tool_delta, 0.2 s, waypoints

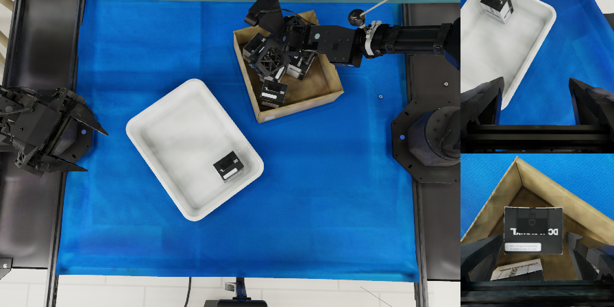R 74 824 409, -40 85 34, 64 -1 77, 68. L -262 652 126, 63 72 -30, -43 0 -90, 70. Camera 877, -1 98 18, 100 1 0

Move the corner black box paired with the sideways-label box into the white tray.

R498499500500500501492 L500500500500500500500
